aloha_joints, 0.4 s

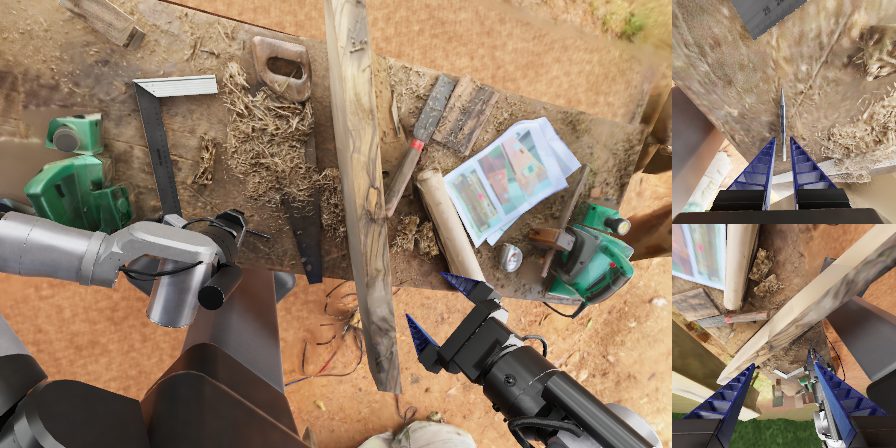R joints -91 -72 72 -114 -109 68 51, 322 -95 280, -5 28 -96, -98 -17 0, 87. L joints 2 54 -50 -136 22 70 -88, 133 144 15, 9 -18 -98, 91 42 0, 23. Camera 343 301 811, -7 -34 -94, 72 -67 19
[0.037, 0.938, -0.873, -2.368, 0.379, 1.220, -1.534, 0.23, -1.580, -1.254, 1.258, -1.984, -1.910, 1.193, 0.893, 0.84]

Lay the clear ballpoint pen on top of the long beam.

[0.057, 0.923, -0.854, -2.361, 0.376, 1.218, -1.512, 0.00, -1.580, -1.254, 1.258, -1.984, -1.910, 1.193, 0.893, 0.85]
